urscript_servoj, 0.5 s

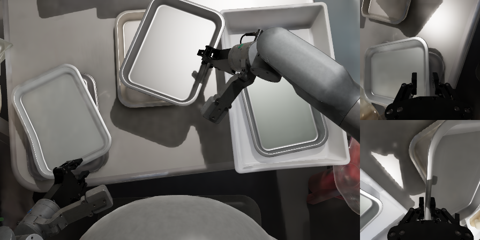R joints 55 37 -79 -84 -33 -17 48, 476 -74 109, 24 40 -88, 36 81 47, 10. L joints 57 31 -2 -127 37 9 -22, 241 217 82, 65 -29 -70, -75 -35 -56, 26. Camera 118 -2 1200, 20 0 -98, -2 -100 0
servoj([0.9637, 0.6427, -1.3740, -1.4578, -0.5828, -0.3020, 0.8348]) # right
rq_move(220) # right
servoj([1.0024, 0.5448, -0.0395, -2.2133, 0.6515, 0.1550, -0.3837]) # left
rq_move(161) # left

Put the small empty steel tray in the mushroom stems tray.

servoj([1.0610, 0.3388, -1.4607, -0.9431, -0.8590, -0.7697, 0.5158]) # right
rq_move(255) # right
servoj([1.0014, 0.5462, -0.0394, -2.2151, 0.6515, 0.1564, -0.3854]) # left
